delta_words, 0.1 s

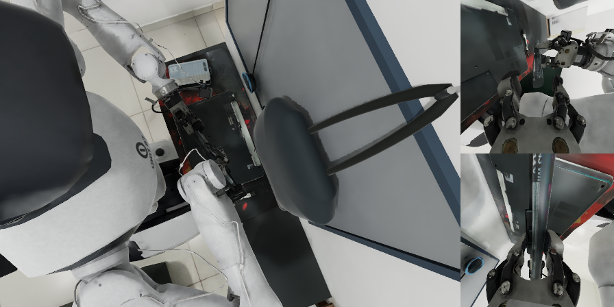R -42 829 99, 13 95 29, -83 26 -50, 33. L -111 784 193, 54 37 -75, 0 -90 -44, 61. Camera 967, 0 99 16, 100 0 0

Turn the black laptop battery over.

R right 0 tipaway 0 close 33 L right 6 down 4 near 8 open 1
